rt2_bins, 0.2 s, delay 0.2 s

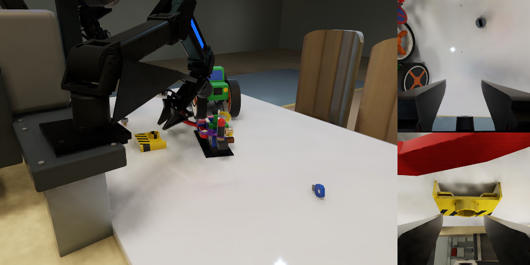R 293 20 60, -65 18 -74, -24 -97 -2, 49. L 249 279 224, 42 0 -91, -76 55 -35, 49. Camera -146 -737 383, 56 74 -37, 79 -61 0

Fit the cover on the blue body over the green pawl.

0 128 128 128 127 129 127 106 128 128 128 128 128 128 108
